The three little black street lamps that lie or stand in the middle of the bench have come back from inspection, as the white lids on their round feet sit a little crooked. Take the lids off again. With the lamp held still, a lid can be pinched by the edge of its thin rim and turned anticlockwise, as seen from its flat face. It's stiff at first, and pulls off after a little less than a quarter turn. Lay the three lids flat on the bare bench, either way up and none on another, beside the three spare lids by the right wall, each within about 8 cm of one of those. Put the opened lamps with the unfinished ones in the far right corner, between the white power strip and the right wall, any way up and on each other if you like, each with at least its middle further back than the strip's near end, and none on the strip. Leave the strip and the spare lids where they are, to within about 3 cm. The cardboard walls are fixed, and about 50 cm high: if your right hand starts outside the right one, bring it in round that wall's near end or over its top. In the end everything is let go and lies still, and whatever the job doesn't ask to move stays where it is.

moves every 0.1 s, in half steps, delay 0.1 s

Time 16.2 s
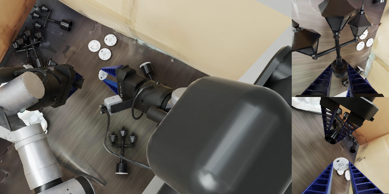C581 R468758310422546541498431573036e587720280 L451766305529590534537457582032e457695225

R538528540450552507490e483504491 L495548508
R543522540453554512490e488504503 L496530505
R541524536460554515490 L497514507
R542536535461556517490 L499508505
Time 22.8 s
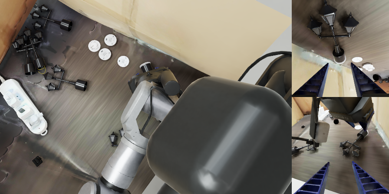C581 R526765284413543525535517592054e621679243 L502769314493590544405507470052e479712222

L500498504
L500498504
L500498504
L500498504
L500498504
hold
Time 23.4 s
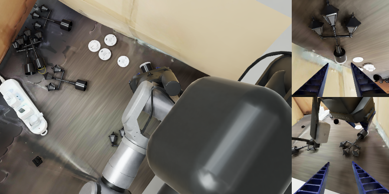C581 R526765284413543525535517592054e621679243 L502769314493590544405508470052e479713222

hold
hold
L499512503500496493500
L499524505499490487500
L495538508499488482500
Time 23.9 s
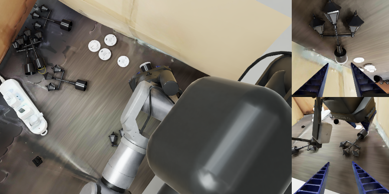C581 R526765284413543525535517592054e621679243 L502770315495589544406511468052e479713221

Re501500502 L500524507500494488500e492496502
L498528504497494488500
L499526510498496489500
Re500500500 L496518505e495494508
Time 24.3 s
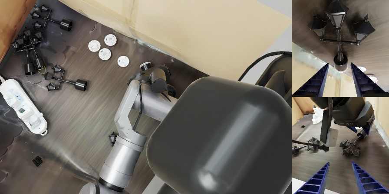C581 R526765284413543525535517592054e621679243 L502776316502590544410520462052e479713221

L503512505
L499510505500500500500
L499508503
L504502502
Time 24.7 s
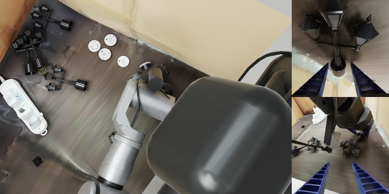C581 R526765284413543525535517592054e621679243 L501779317503590543410521461052e479712222

hold
hold
hold
L500500500500500500460
L500500500500500500460
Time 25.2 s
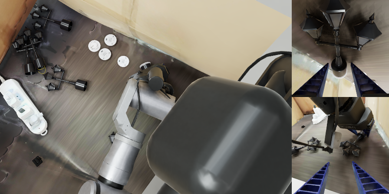C581 R526765284413543525535517592054e621679243 L501779318503590543410522461045e479712223

L500500500500500500462
L500500500500500500469
L500500500500500500469
L500500500500500500469
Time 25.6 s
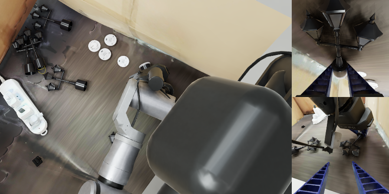C581 R526765284413543525535517592054e621680244 L501779318503590543410522461032e478712223

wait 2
R485494507498502501500 L497482499499504498490
R472486512497504502500 L495464499499508498490
R437468524492506507500 L478438502503528501490
R416460534489510509500 L467426499500546500490
R402452536488510512500 L449430500503554501490
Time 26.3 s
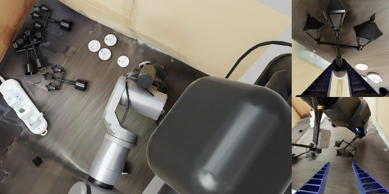C581 R518763288414543527539522589054e622684250 L500771316511591541406523476032e472709222

R403454533487512513500 L453438500507560500490
R400458532483512515500 L450452498509556499490e436446499
R399464530480514517500 L453458500510554497490e451450504
R395476528471518522500 L452466498512552497490
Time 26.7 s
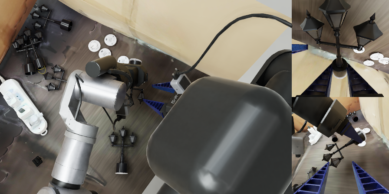C581 R499756295414540531546535582054e619697267 L492760315530588536405524521032e459698223

R392486526460522526500 L456470496514550496490
R401498510458516530500 L454474493515548498490
R409500496459512536500 L454474493516548500490
R439482483479500531500 L453476488519550500490
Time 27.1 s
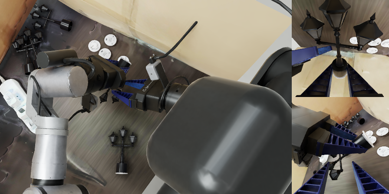C581 R477753298410530531544566561054e606711270 L483753314545584530422521559032e454692225

R459458475502490527500 L458478488522550501490
R479462480510490517500 L457482484525548503490
R491476489510494508500 L457484479526548505490
R497488495505498504500 L457488475528550509490
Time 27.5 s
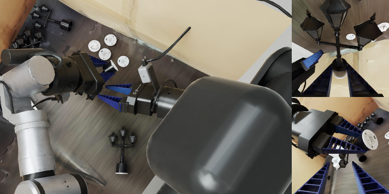C581 R469746294405516526529573562054e600713266 L475750310554580525452505587032e454686230

R500496500 L457490475532552511490
L455494469533552513490
L455498464533550515490
L458502465529544517490
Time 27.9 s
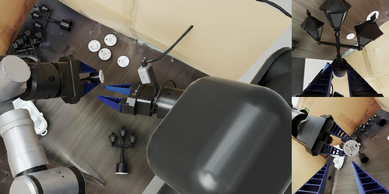C581 R469745293404514526528572563054e600713266 L466748304556579523491479597032e453681232

L464504468526538517490
L479504477517526513490
L488504484510514508490
L496500493505508504490
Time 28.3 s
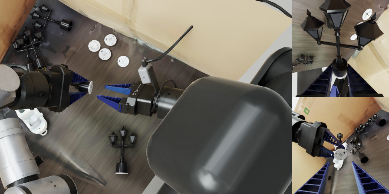C581 R469745294404514526528572563054e600713265 L459749298553582523516464592032e450681228

L498500497
hold
hold
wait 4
R489500502
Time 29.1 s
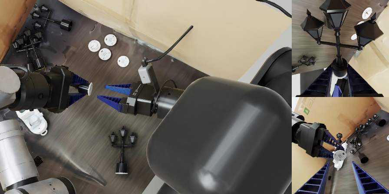C581 R469745294404514526528572563054e600714266 L459749297553582523519463591032e449682227

R477502504
R466502506
R462504507
R470502504
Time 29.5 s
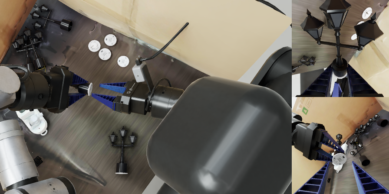C581 R464746295405514526528572563054e596716267 L459749297553582523519463591032e449682227

R480500502
R491500501
R495500499
hold
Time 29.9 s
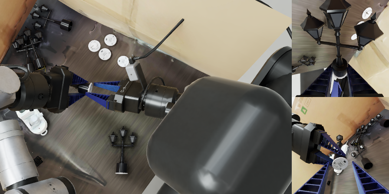C581 R461746296405514526528572563054e593717269 L459749297553582523519463591032e449682227

hold
hold
hold
R499500498500500500460
R498500497500500500460
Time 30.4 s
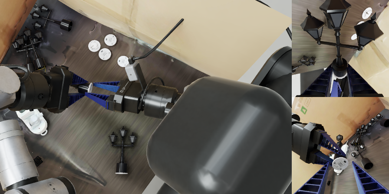C581 R461746296404514526528572563047e593717269 L459749297553582523519463591032e449682227

R499500498500500500460
R499500498500500500465
R499500498500500500465
R499498498500500500465
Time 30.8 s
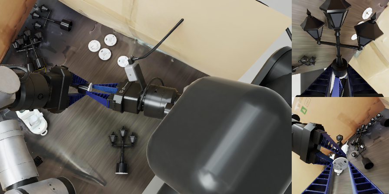C581 R460746295405514526528573563036e593717268 L459749297553582522519463591032e449682227

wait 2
R500500500522496494490
R500500500546492487490
R500498500575488481490
R500500500597486474490
R501502497602486471490
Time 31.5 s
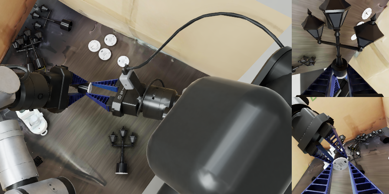C581 R460746295404514526529535589036e593718269 L459749298552582523519463591032e449682227

R501502497602486471490
R502502499600484472490e502504538
R502504499600484472490e501506560
R504504500604484470490
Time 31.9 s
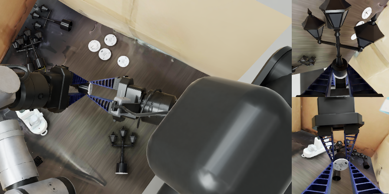C581 R460746295404513526518457588036e592718272 L459749298553582523519463591031e449682227

R506504499602486471490 L496502498
R504504500556492485490 L496502498
R503504501511498496490
R502502503
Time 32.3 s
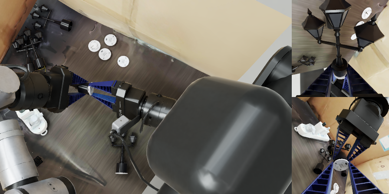C581 R461746295404514526502416554035e592719278 L459749298553582523519463591031e449682227

R502502503
R502502503
R502502503
R502502503
R502502503
R502502503
R502502503
R502502503
hold
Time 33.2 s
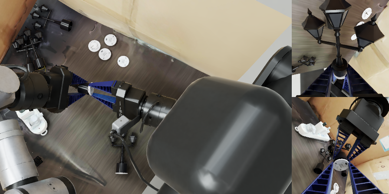C581 R461746295404514525502416554035e592718278 L459749297553582523519463591031e449682227

hold
R519502505501502497490 L495502503
R535502504500504496490 L489502504
R533512524493512488490 L464508538500486516490
R520518537486516480490 L445514571501472532490
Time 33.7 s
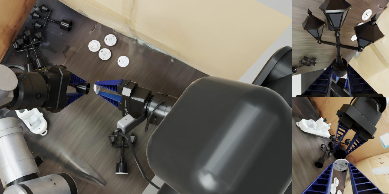C581 R466748297406518528500416554035e595717278 L456750299550583523518464591031e450681229

R506524557476524479490e477510535 L452524580503468540490
R496528568470530478490e453518547 L463534574507466543490
R497526553456536489490 L477562558509470534490
R502522538444544504490 L482586544509474530490
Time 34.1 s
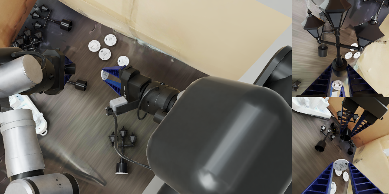C581 R469756309418541540500429571035e591719282 L445757314517592534504465593031e452682230

R512524523441546510490 L494584525505484516490
R515518514441548515490e477506486 L505568516503494505490
R517526509443550518490e481504488 L494548506501494502490
R511528507447550520490 L500534500
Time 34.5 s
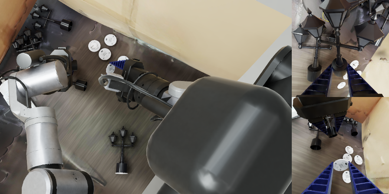C581 R472762314430555546534468588035e585721276 L443772320503592538499462592031e457687233

R509550507455542515490 L499516503
R506562510468534512490e484504500 L502508503
R500550504483518506490e491504528 L500502504
R492528502 L500498504
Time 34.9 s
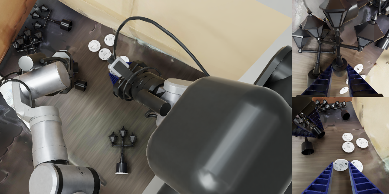C581 R475773316438562549561498579035e581721273 L443776319502593538499462593031e460688235

R491514496 L503496505
R493508497 L503498505
R493500497e499500533 L500498504
R493498497e501500532
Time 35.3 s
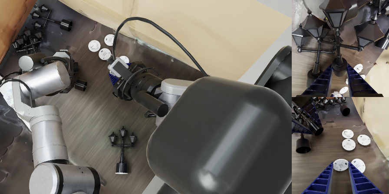C581 R474776317439562549561499579035e580722276 L443776319502593538498462593031e460688235

R492496495 L502498503
R494496494 L503498505
R495496496 L502498503
R494496494
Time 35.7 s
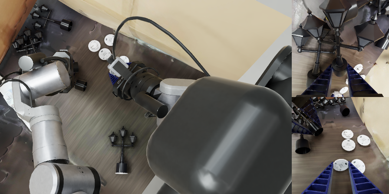C581 R474776317439562549561498579035e580722279 L443776320502593538498462593031e460688235

R494496494 L500498504
R494496494
R495496496
R495496496 L503496505
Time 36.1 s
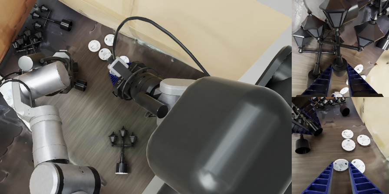C581 R474776317439562549561498579035e580722279 L443776319502593538498462593031e460688235

R495496496 L502498503
R495496496
R495496496
R495496496
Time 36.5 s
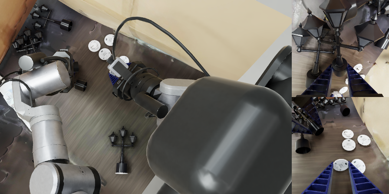C581 R474776317439562549561498579035e580722279 L443776320502592538498462592031e460688235

R496496498499500503520 L500500500500500500523
R496498498499500503520 L500498500500500500523
R499500498498500501516 L501498502500500500518
hold
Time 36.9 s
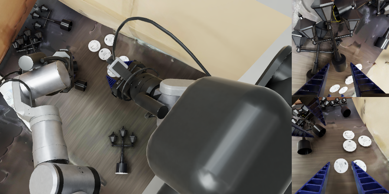C581 R473776316438561548561499579052e581722279 L443776320502592538498462592051e460688235

hold
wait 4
R512492493 L499496498
R523484484 L500490496
R539466465497500511500 L500472496502496503500
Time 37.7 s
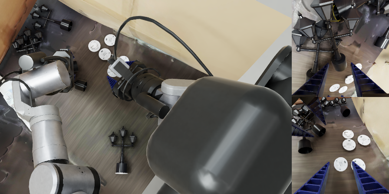C581 R475775316438562548561499579053e583721279 L444775320503592538498462592053e459688234

R552450455494502525500e589472500 L503462493501496506500
R543454460486500539500e598460508 L514452501504494511500
R524458469484496547500 L519448508508486516500
R540462469483496541500 L528450516511482522500
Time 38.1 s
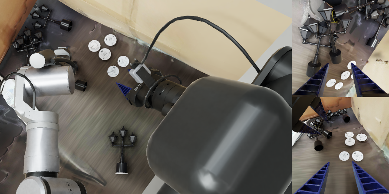C581 R483765308425549545559519578053e599715277 L443766319493591540493460591053e454688228

R556462461485492533500 L534454522513478525500
R571462455488490519500 L540458527518476529500
R584464449491490508500 L543460533519474531500
R573466454495492503500 L544470530517478527500
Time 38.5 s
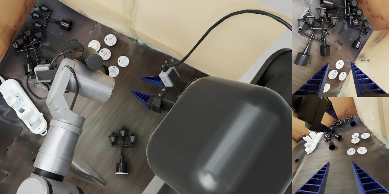C581 R495756299414536535548538579053e615702268 L448757324466583545485448584053e454689228

R563476462497494499500 L534476529517480525500
R541482475499496498500 L519486516512486516500
R527490486 L512494509505494509500
R509494492 L499496503503496505500e504490511
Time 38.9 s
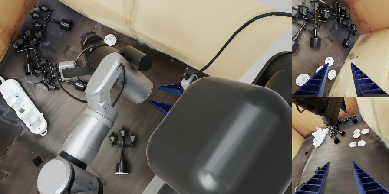C581 R506751292412537531545539580053e623689259 L455752329449572548483437576053e462691234

L501498502e500490507
hold
hold
hold
